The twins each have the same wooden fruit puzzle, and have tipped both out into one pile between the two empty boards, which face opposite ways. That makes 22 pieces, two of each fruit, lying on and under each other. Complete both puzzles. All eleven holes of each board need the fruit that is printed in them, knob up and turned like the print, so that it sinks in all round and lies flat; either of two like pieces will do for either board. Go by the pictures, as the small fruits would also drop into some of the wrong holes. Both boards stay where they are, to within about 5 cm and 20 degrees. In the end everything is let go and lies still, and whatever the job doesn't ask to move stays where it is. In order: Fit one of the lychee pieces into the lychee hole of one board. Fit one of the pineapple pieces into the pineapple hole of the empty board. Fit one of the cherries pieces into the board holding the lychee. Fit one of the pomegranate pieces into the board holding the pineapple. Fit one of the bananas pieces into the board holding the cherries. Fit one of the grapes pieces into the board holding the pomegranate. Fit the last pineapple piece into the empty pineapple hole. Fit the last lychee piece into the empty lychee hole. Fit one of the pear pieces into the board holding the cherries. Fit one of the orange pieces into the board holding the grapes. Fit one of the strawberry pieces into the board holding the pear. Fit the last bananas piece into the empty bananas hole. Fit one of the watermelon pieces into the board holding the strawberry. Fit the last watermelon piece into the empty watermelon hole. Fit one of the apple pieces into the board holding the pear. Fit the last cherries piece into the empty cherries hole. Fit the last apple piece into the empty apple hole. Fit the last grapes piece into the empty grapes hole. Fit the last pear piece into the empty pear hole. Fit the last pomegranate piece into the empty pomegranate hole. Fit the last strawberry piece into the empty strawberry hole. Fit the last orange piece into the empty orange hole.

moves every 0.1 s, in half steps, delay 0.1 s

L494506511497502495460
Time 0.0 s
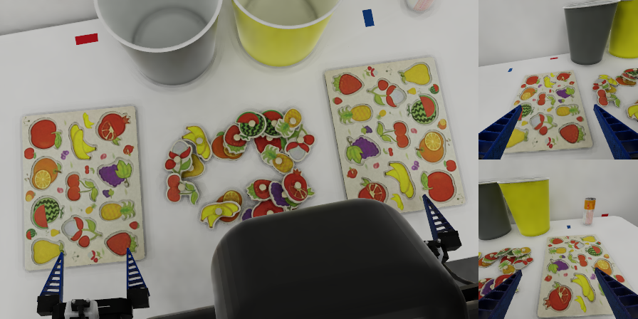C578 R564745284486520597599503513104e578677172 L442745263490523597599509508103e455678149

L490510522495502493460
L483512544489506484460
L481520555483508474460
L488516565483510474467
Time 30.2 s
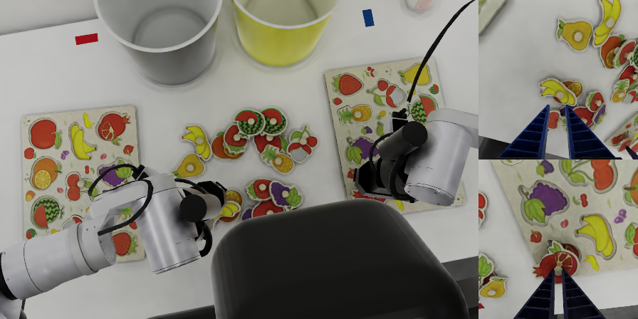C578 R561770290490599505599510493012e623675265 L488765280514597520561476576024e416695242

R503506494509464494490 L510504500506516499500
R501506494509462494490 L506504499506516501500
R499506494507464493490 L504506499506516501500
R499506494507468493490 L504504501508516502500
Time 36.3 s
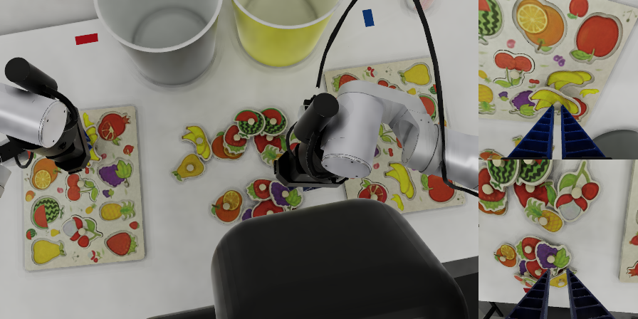C578 R525766291480598494598520502025e599693277 L430769312506600507466496594011e409685244

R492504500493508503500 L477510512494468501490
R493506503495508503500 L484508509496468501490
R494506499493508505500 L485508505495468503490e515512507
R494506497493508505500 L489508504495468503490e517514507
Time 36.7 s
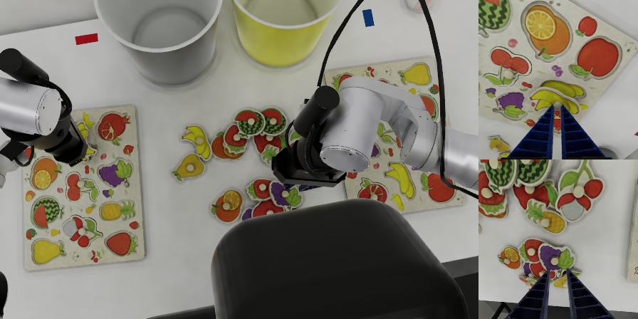C578 R524767291478597491598522496025e598693277 L426771314503600504445499584011e411686247

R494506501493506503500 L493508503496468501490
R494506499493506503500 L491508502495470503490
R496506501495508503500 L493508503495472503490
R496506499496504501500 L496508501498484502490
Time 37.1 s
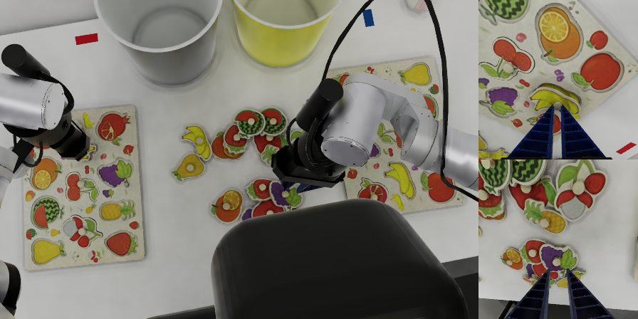C578 R523768291475596488597524490025e598694276 L424773315501600501428500569011e414688249

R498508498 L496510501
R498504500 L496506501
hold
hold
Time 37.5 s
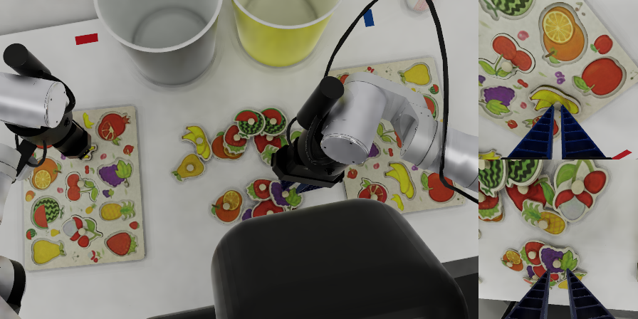C578 R523769291475596487597524489025e598695276 L424774315501600500425500566011e415689250

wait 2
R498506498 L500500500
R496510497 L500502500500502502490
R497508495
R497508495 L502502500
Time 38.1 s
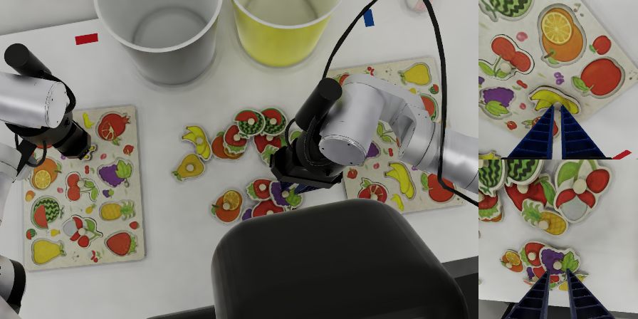C578 R522770291475596487597524489025e597695276 L424774315500600500425500566011e415689250

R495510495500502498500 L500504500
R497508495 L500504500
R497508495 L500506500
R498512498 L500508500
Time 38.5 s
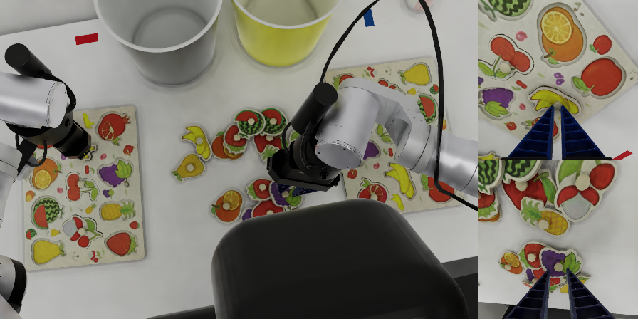C578 R521772290476596487597523489025e596696275 L424775315500600500425500566011e416689250

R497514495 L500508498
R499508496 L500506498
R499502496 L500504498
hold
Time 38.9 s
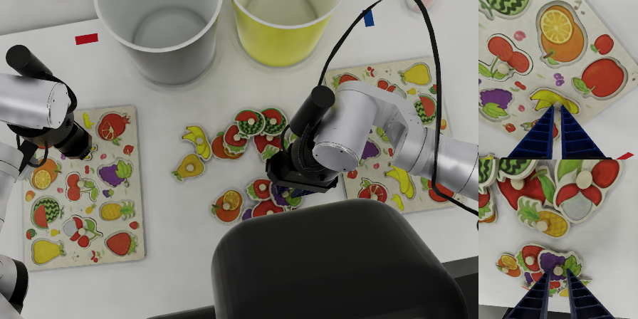C578 R521774290476596487597523488025e596697275 L424776315500600500425500567011e416689250

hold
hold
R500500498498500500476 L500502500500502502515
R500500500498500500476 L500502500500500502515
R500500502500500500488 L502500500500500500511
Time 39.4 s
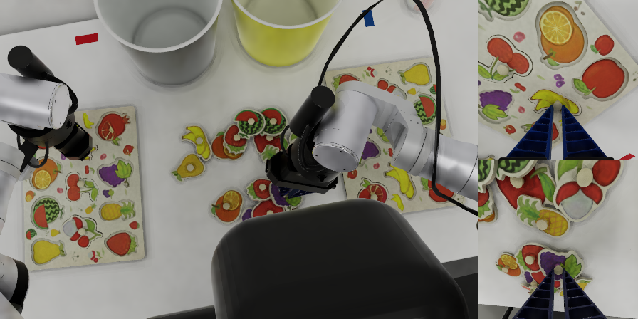C578 R521774289476596487597523488012e595697275 L424776315499600500426499567018e416689250

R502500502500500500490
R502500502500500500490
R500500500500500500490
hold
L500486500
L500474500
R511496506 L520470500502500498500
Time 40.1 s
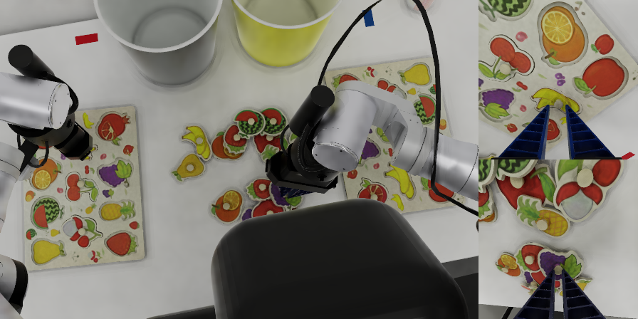C578 R521774289476596487597523488011e596697275 L424774315499600500426500567024e416689250

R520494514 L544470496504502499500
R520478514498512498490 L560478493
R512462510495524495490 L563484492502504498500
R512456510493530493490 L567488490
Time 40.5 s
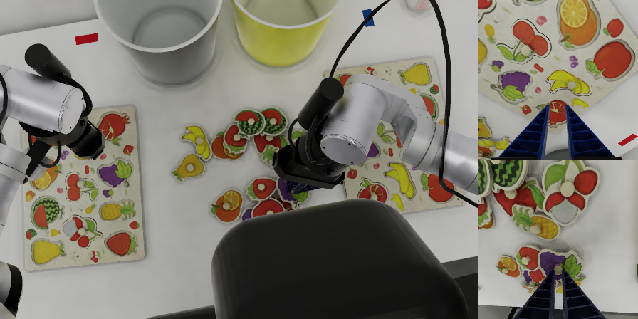C578 R524771291477596487596521482011e598695275 L433769314500600502426499567024e415689248

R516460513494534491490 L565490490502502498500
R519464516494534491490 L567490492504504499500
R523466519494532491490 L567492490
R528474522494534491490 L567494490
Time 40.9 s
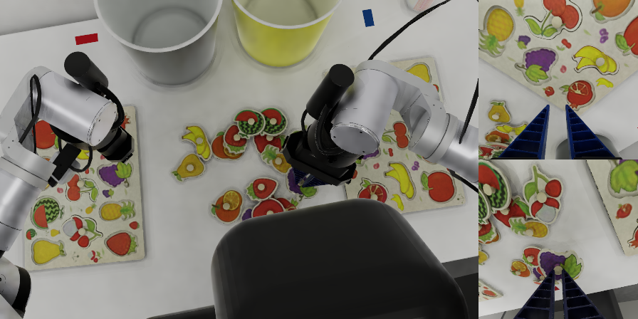C578 R528763294480597487589512457011e600693276 L446766313501600504427498568024e417691249

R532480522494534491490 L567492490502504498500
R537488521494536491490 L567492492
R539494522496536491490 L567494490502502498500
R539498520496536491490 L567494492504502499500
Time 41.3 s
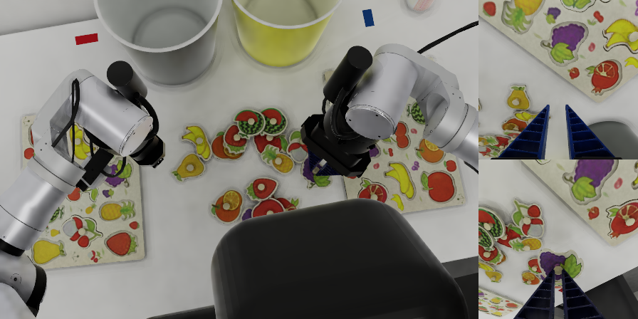C578 R535760298483598487576504435011e603691276 L459765311502600505428498569024e421694250

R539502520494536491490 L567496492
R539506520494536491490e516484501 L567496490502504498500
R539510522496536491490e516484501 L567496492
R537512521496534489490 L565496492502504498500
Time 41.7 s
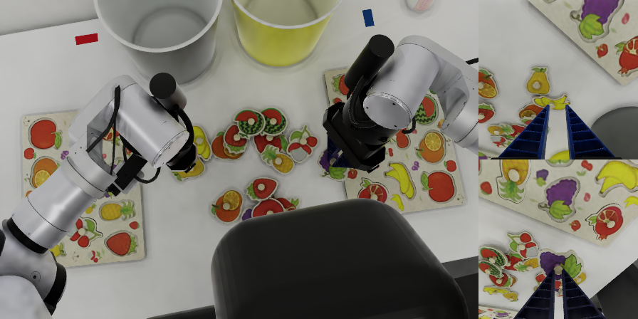C578 R542760303486598487556497417011e606689275 L473764310503600508429497570024e427696253

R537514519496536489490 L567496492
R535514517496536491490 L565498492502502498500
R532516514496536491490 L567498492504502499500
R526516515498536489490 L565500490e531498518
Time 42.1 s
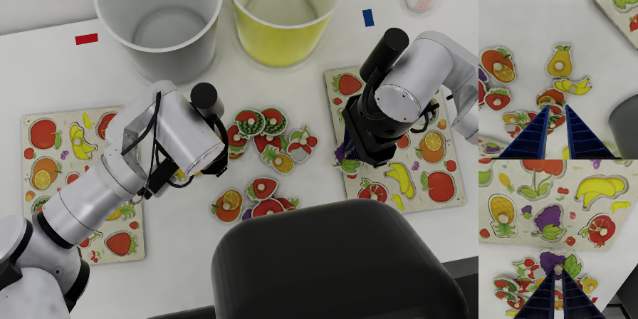C578 R549763306490599487532491406011e608688274 L487764308504599509430496571024e434698255

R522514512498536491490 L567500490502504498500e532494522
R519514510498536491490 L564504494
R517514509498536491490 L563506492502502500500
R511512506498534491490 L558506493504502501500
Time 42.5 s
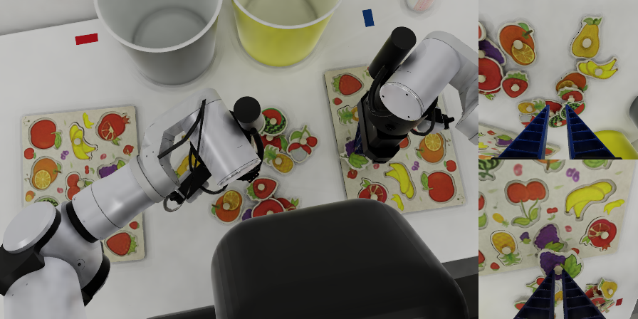C578 R554766309494599488504488401011e608689273 L500764307505599511431495573024e442698259

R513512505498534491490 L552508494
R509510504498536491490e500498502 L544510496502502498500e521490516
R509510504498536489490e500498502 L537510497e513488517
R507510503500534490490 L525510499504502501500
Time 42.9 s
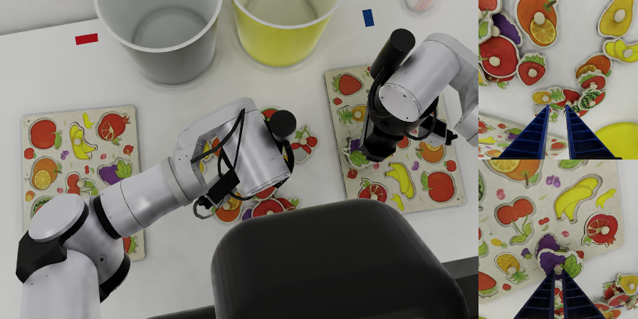C578 R557768310497599487477487404011e608690272 L511765305506599513432494573024e449698261

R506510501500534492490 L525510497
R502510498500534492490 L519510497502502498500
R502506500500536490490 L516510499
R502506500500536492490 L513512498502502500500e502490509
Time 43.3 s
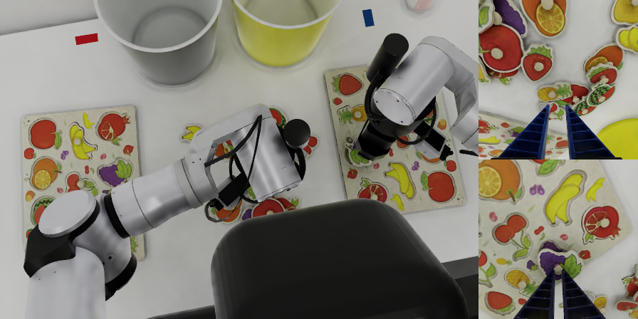C578 R558770311501599488451490413011e606691272 L516767305507599515433493574024e451698262

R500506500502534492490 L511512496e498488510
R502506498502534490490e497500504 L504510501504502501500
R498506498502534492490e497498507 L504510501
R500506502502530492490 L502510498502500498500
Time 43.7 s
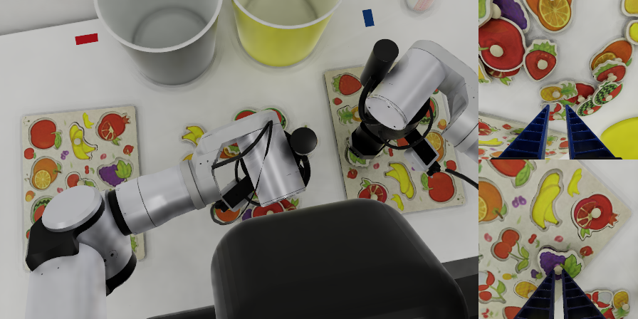C578 R559772311504599488429494430011e605693272 L518769305507598517435492575024e452697263

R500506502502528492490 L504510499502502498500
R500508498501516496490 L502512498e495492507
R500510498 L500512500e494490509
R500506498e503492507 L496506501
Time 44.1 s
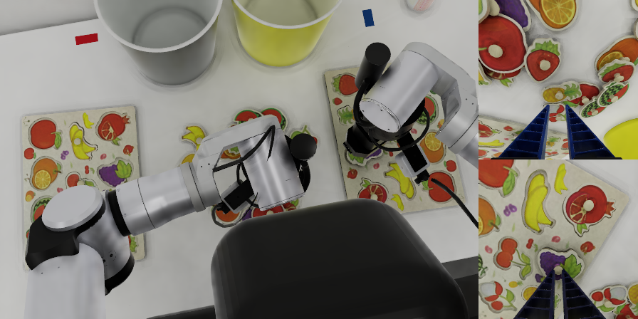C578 R559773312506599488419498442011e604693272 L519771305509598518435492576024e451697263

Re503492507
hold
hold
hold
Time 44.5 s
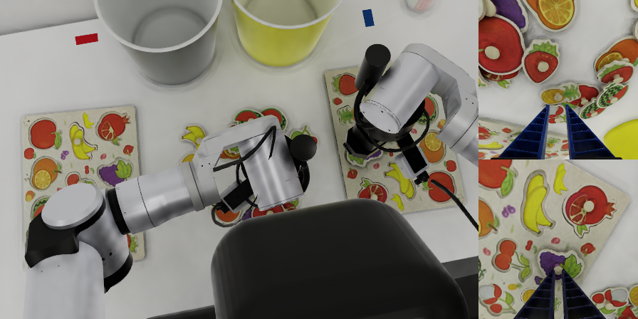C578 R559773311506599488418498442011e604693273 L519771305508598518435492576024e451696263

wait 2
R498502502 L500506502
R498502502 L502510502
R498502502500500498490 L500510502500502498500
R498504502 L502512500
R498504500e500490510 L500514502
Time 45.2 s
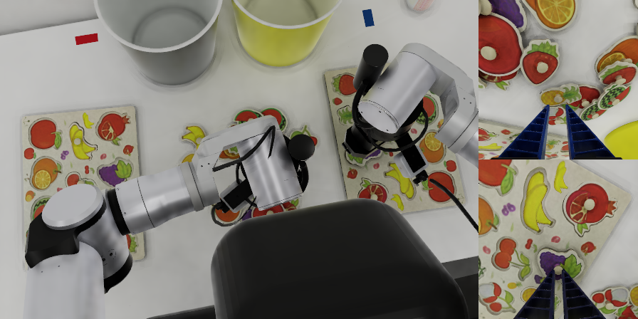C578 R559774312507599488419499442011e604692273 L519773305509598518436492576024e451696263

R502504500e504488511 L502512502e499492506
R506504503 L502510502e498490508
R502508500 L497512504
R502508500 L498514502
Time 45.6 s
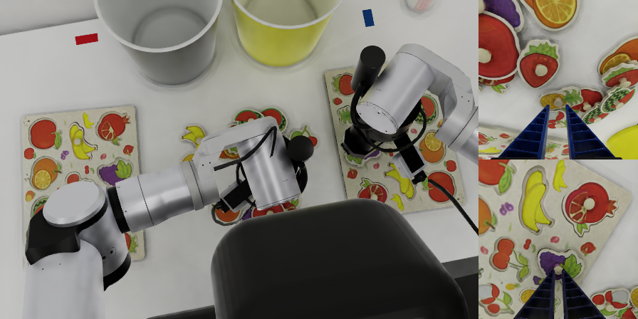C578 R558774312507599488419499442011e604691274 L519775306510598518436492576024e451695264

R500506500 L498510502
R500504500
hold
hold
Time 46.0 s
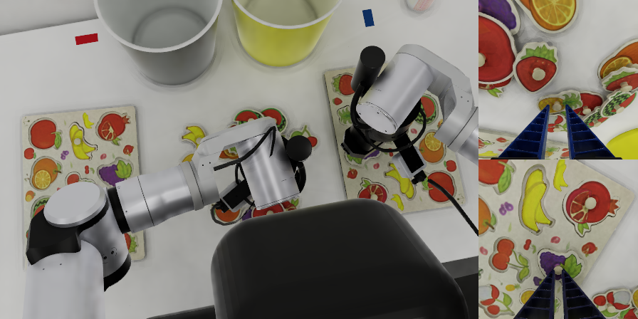C578 R558775312507599488419499442011e604691274 L519776306509598518436492576024e451696264

hold
hold
hold
R500500500500500500515 L502500500500500500475
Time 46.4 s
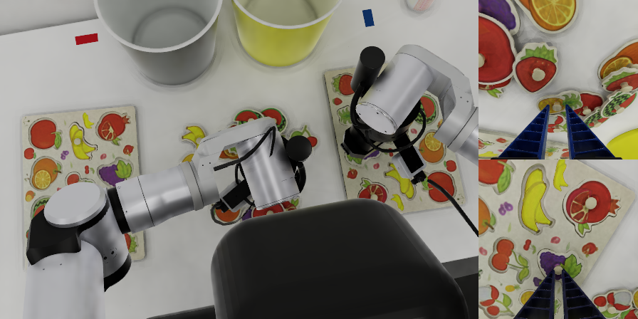C578 R558775312507599488419499442011e604692274 L519776306509598518436492576024e451696264

R500500500500500500515 L500500500500500500475
R500500500500500500512 L500498500500500498489
L500498500500500500490
L500500500500500500490
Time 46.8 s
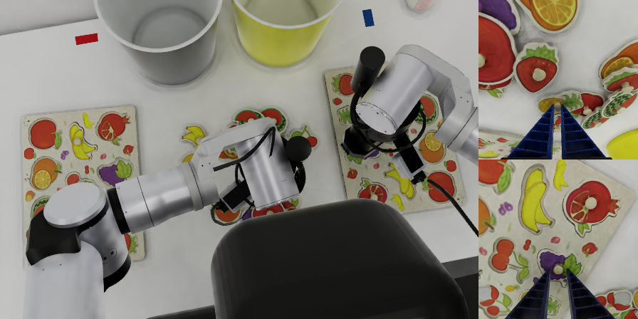C578 R558775312507599488419499442025e604692274 L519776306510598518436492576011e451696264

L502500500500500500490
hold
R500496500
R500490500
R500482502500498500500 L500486500
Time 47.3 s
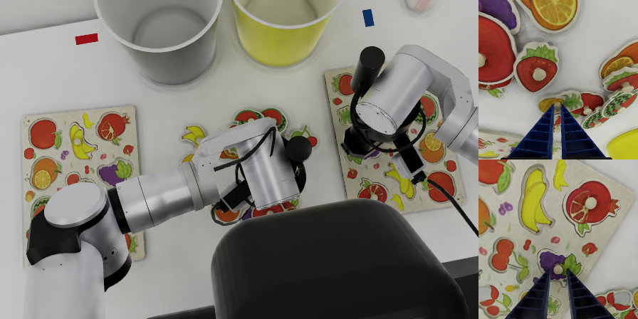C578 R558775312507599488419499442025e604691274 L519776306510598518436492576011e451696264

R499478506500496502500 L500472498
R486478508502492502500 L493454497500514502490
R478480506502490502500 L483444493499528504490
R468484506501490504500 L465448491501534506490
